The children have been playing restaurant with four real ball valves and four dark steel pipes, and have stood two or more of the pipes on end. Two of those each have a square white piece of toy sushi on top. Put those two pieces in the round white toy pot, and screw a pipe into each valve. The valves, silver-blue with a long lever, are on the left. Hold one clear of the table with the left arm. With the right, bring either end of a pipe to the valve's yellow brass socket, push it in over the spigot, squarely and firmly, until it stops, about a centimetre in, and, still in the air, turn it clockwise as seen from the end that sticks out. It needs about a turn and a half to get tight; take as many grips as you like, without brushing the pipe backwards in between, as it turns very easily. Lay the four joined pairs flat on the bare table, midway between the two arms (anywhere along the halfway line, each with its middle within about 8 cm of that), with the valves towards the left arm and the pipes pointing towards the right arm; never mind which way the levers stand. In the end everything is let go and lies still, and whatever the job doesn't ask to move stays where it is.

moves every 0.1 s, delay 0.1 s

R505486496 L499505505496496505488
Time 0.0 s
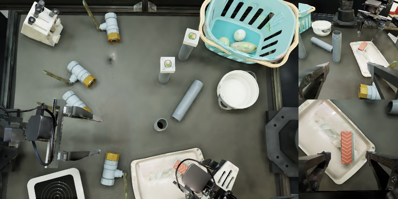C582 R538664222466591525446503416064 L481640251594533494503511599065

R509472492 L498510509491491509488
R507472491 L499507508493492507493
R504468492498495499500 L505502507491492507500
R503465496498492496500 L509501507489490509500
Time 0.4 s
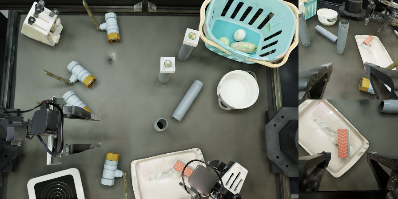C582 R542660223468591526445505417064 L479645253591542498494517598054

R498462509497492495500 L513500505488489510500
R493464520497493495500 L515500502488489510500
R492475519497496497500 L513497500491492506500
R490477521497496498500 L516496497491492506500
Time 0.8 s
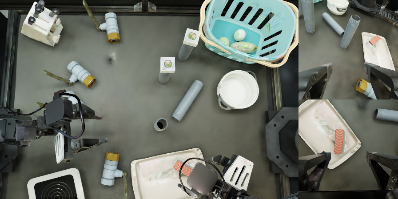C582 R543649227474594522455508411064 L481648255584555504476530592054

R488476524498495497500 L520495495489491508500
R489479520498497499500 L517495495491493506500
R488480523498497500500 L519494491490493506500
R487479525497495499500 L523493488489491508500
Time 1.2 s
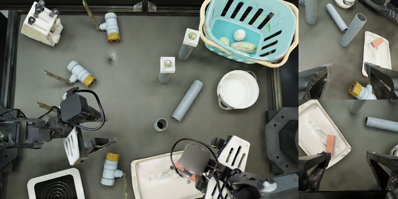C582 R541643235478596519461510408064 L486649254577563505464538585054

R488481522498497500500 L520493488491493506500
R487481525498498500500 L519494485492494507500
R485480527498496499500 L522495483491492508500
R487484522498497499500 L518494485493493506500
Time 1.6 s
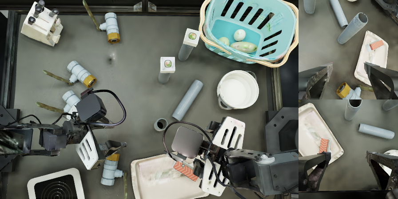C582 R538639244480597517467509406064 L491649251569572505450543575054

R487485526498498499500 L516495482493493507500
R485484528498496499500 L517497479491491509500
R487487523499497499500 L514496481493494507500
R487487526498498499500 L511498480494493508500
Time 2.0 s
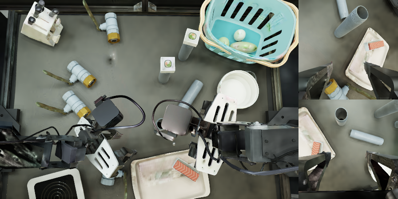C582 R535635255484598515471509405064 L495651245560580504437543564054

R485486528498495499500 L510500478493491510500
R486487524498497500500 L508499481494493508500
R486487528499497500500 L504501482495493509500
R484486529498495499500 L501502482494490510500
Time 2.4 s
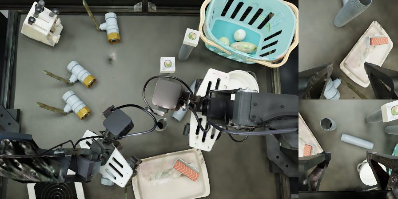C582 R532632264487598512476509403064 L497654239548588503425539554054

R486488524499496500500 L501501484496493508500
R487489528498498499500 L497502485497492509500
R484487530498495499500 L493505485497490511500
R487489524499496500500 L495501487497493508500
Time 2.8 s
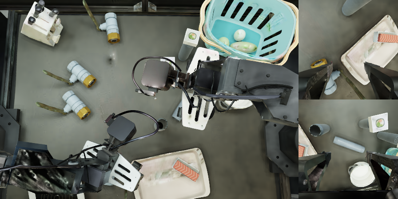C582 R529630274490599510482508402064 L495658234535594504415530543054

R487490528499496499500 L491503489498492509500
R484491531498494498500 L486505492498490511500
R486492525498495499500 L488503492499492509500
R488495525498495499500 L487501495499493509500
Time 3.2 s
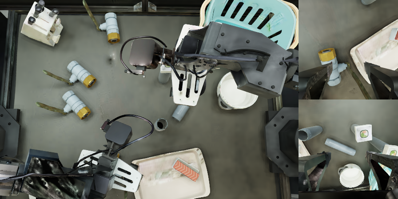C582 R525629284495600507488507401064 L489662231520598505407517532054

R488497522498493499500 L486501496500492509500
R488499520497493499500 L485502497500492509500
R491497514498496500500 L491499497500495505500
R493498508499497501500 L495499497500497503500
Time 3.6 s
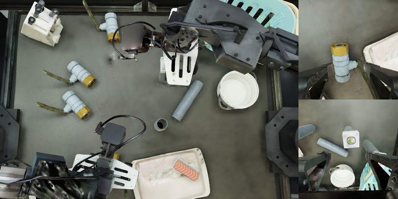C582 R523631291499600504495504400064 L484665230508600506403506523054

R494500503499497502500 L496501498500497502500
R493501500500497502500 L495502498500497502500
R494501500 L495502498500498502500
R495501501500498502500 L495502499500498502500
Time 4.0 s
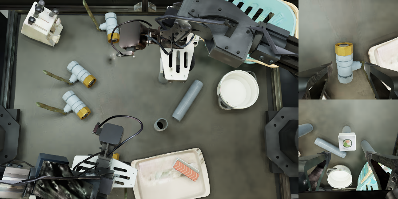C582 R522634294500600503498503400064 L481667230503600506402502519054

R496502500 L495501500
R497502500499498501500 L494501500500498502500
R497501500 L494501499
R497500500 L495501500500498502500
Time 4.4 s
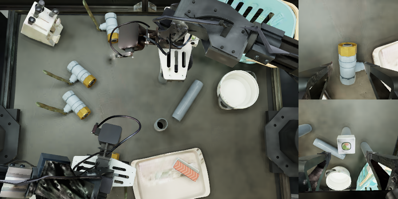C582 R521635294501600502499502400064 L480669230500600506402499518054

R497498499 L497500500
R497497499 L498498500
R498497498 L498497500
R498496499 L500496500
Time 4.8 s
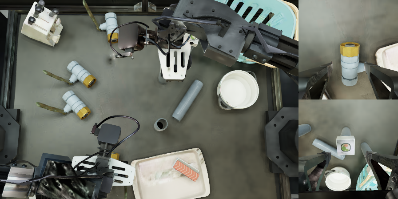C582 R521637295501600502500502400064 L479670230498600506401497516054

R498495499 L500496500
R498495498 L500496500
R498495498 L500497500
R498495499 L501496501
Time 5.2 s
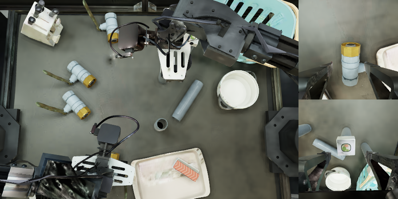C582 R521637295501600501500501400064 L478670230498600506401497516054

R499496500 L500497500
R499496500 L501497500
R499495500 L501497500
R499496501 L500498500
R499497500
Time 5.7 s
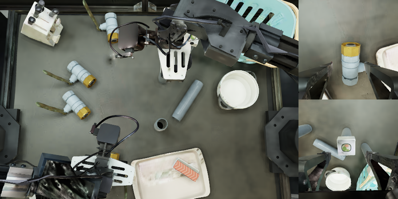C582 R521636294500600502500502400064 L478670230498600506401497516054

R499498501
hold
hold
hold
hold
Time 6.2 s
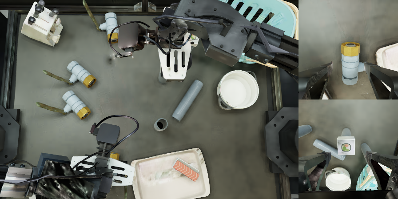C582 R521636295499600502500502400064 L478669230498600506401497516054

hold
R497504499500499499500
R494508498
R495514497
R496518496
R498519495499499497500
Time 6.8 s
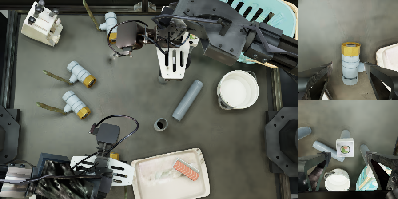C582 R519636295498600502500502400064 L478669230498600506401497516054

R500520495499499496500
R501519495499499496500
R502519494499499497500
R501518494498499497500
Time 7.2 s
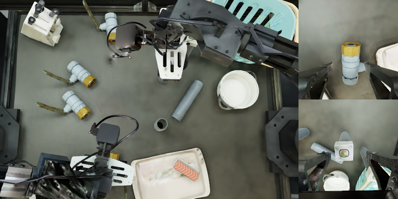C582 R519639296498600503500503400064 L478669230498600506401497516054

R501517494498499497500
R501515494499499497500
R502513494499499497500
R502512495498499497500
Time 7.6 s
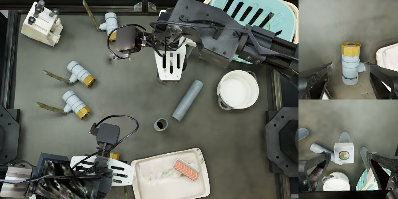C582 R519641296498600503500503400064 L478669230498600506401497516054

R501510494498499497500
R502510495499499497500
R501510495
R501508496
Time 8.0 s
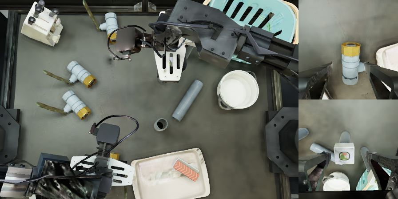C582 R519642295499600502501502400064 L478669230498600506401497516054

R500506496
R501503498
hold
hold
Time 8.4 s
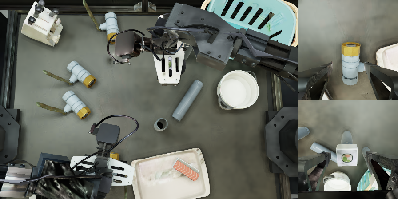C582 R519643294501600502501502400064 L478669230498600506401497516054

hold
R501501500500501500460
R500500500500501500460
R499499500500500501460
R500499500500500500464
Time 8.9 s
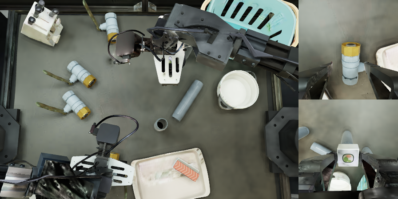C582 R519644294501600502501502400036 L478669230498600506401497516054

R500499501500500500464
R500499500500500500464
R503487500500496500490
R507476499500491500490
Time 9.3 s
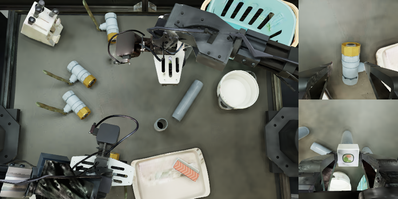C582 R519644294501600501502501400036 L478669230498600506401497516054

R520478496500487501490
R531484495501486503490
R534493495500488502490
R537500495500490501490
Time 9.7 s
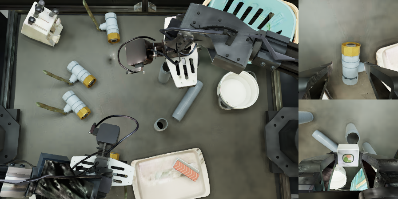C582 R527639291501600501518501402036 L478669230498600506401497516054

R539505495500491501490
R541507495500491501490
R528504498500494501490
R528506498500495501490
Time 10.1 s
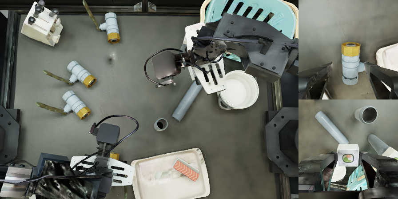C582 R539641289501600502530501405036 L478669230498600506401497516054

R533510496500494500490
R539512494500492500490
R527509497500495500490
R527511497500495500490
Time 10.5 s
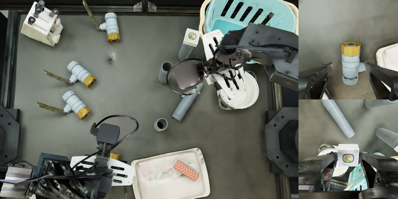C582 R550644287500600502539502408036 L478669230498600506401497516054

R532515496499494500490
R538517495499492500490
R527512497499495500490
R525515497499495499490
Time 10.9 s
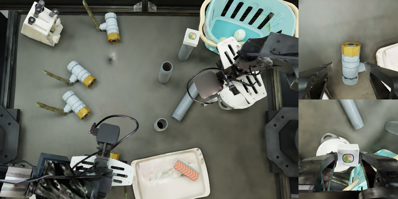C582 R560648285499600502547502412036 L478669230498600506401497516054

R529521495499492499490
R535525494499491499490
R524517497500495500490
R518524497499494499490
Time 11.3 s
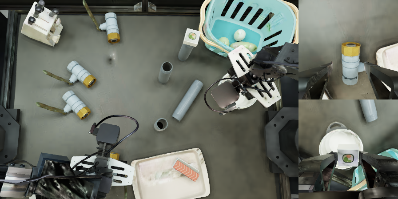C582 R570654284499600502556502417036 L478669230498600506401497516054

R515532498499490499490
R516535498499490499490
R512534498499495498490
R507530499
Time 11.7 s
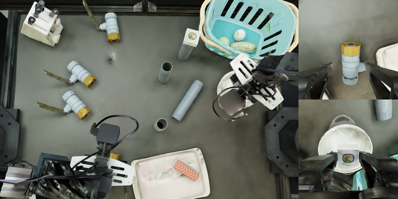C582 R574662283498600503565504424036 L478669230498600506401497516054

R505526499
R504521499
R504518499
R505516499
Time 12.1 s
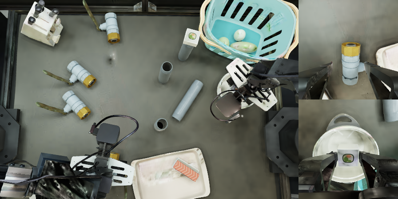C582 R574670283498600503566504425036 L478669230498600506401497516054

R505514499
R505513499
R505512499
R505512499
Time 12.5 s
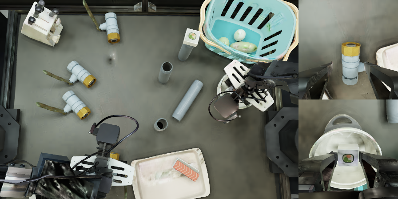C582 R574673283498600503566504425036 L478669230498600506401497516054

R506511499
R506509498
R505507499
R506506499
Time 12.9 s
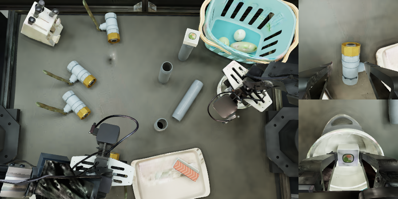C582 R574675283498600503566504425036 L478669230498600506401497516054

R505505499
R506505499
R505505499
R505504499
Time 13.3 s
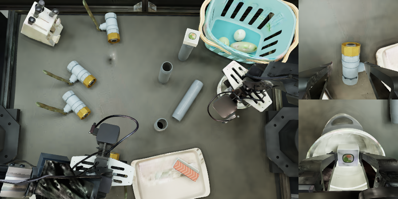C582 R574676283499600503566503425036 L478669230498600506401497516054

R502502500
R502501500
hold
hold
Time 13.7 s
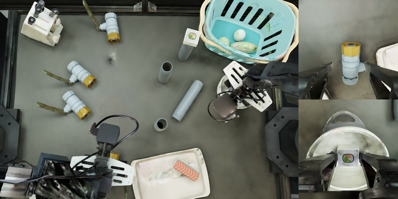C582 R575676283500600502566502425036 L478669230498600506401497516054

hold
R500500499500500500514
R500500500500500500508
R499500500500500500506
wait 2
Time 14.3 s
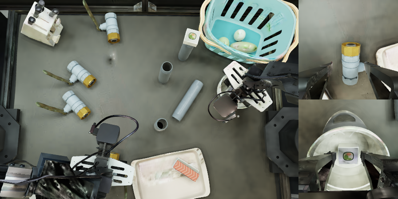C582 R575677283500600502566502425044 L478669230498600506401497516054

hold
R499478501
R499456501
R493441504500496501500
R488439507500491502500
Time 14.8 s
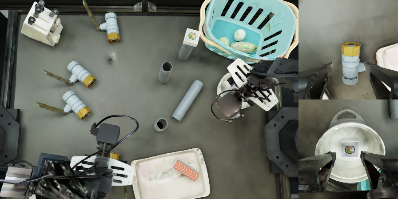C582 R576668283501600501566500425044 L478669230498600506401497516054

R479443515500487502500
R471447520501486501500
R465452525500487501500
R461455528500488501500
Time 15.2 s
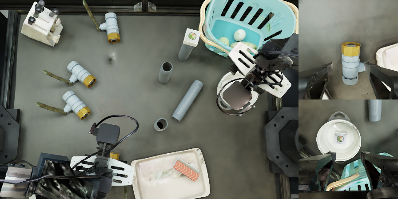C582 R570649288500600501576501435044 L478669230498600506401497516054

R458459529501488501500
R457462530501488501500
R460468528500489501500
R463472525501490501500
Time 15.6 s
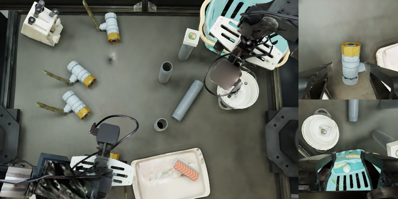C582 R558638297501600501584500445044 L478669230498600506401497516054

R466476521500491502500
R467480522501489502500
R468484521501488502500
R471487519501490502500
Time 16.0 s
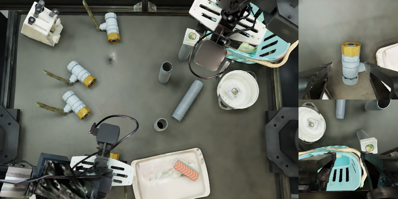C582 R546631307501600501591500458044 L478669230498600506401497516054

R478488515501492502500
R485496509501493502500
R490501505501494502500
R492504504501495502500
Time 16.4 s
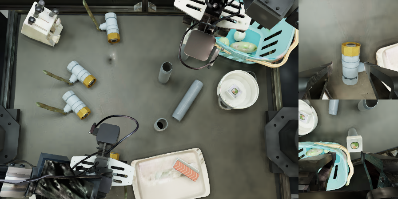C582 R540631312501600501594499467044 L478669230498600506401497516054

R494503503501496502500
R494502501501497502500
R495501501501497502500
R497502500501497501500
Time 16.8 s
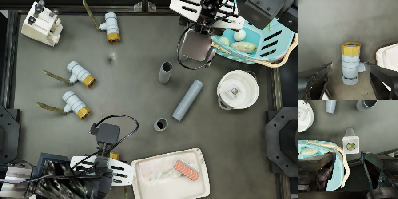C582 R538633313501600501596500471044 L478669230498600506401497516054

R498502500
R497502500500498501500
R498501500
R498498499
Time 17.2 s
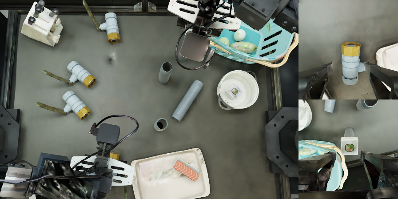C582 R537635314501600501596500473044 L478669230498600506401497516054

R499496500
R499496499
R499495499
R499495499
R499495499
R500496499
R500496500
R499496499
R499496499
R500498500
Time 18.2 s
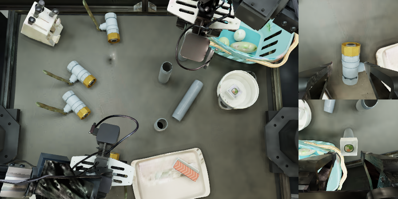C582 R537635313500600501596500474044 L478669230498600506401497516054

hold
hold
hold
hold
R500507500500499500517
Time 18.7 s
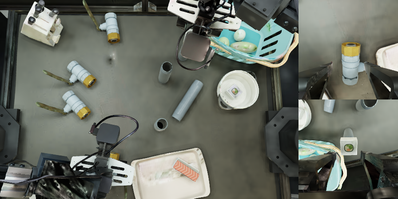C582 R537635313500600501596501474044 L478669230498600506401497516054

R499513501501499500517
R498511501501500500510
R499512500
R500512499
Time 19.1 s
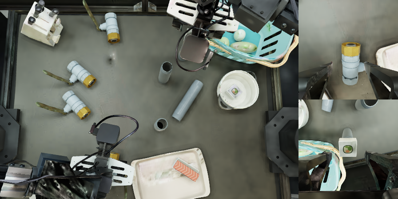C582 R536638314499600502597502474061 L478669230498600506401497516054

R500512499
R499512500
R499511500
R500512499
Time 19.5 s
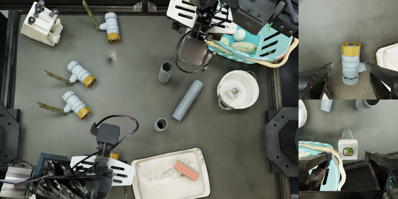C582 R536640314498600503597502474061 L478669230498600506401497516054

R500513499
R500513499
R500511500
R500509499
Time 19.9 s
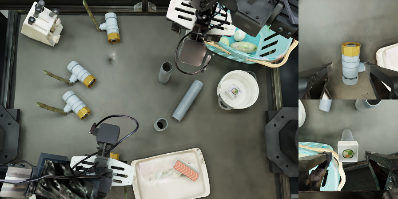C582 R536642314498600503597503474061 L478669230498600506401497516054

R500507499
R500507499
R500506499
R499504500
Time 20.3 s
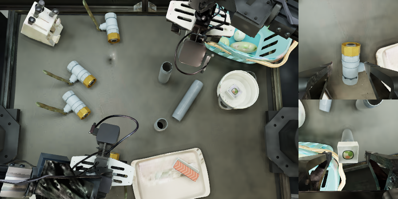C582 R536643314498600503597502475061 L478669230498600506401497516054

R500503499
hold
hold
hold
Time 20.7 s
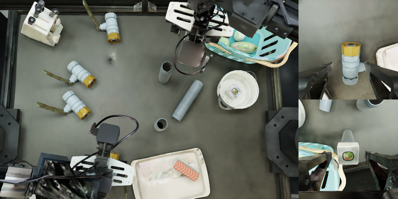C582 R537644314499600502597501474061 L478669230498600506401497516054

R500500500500500500460
R500500500500500500460
R499500500500500500460
R500500500500500500465
